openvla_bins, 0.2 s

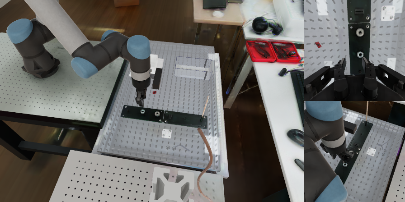R -41 -7 857, 0 62 79, -17 77 -61, 40. Camera 751, 0 -62 -78

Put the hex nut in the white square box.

128 136 138 128 128 128 120
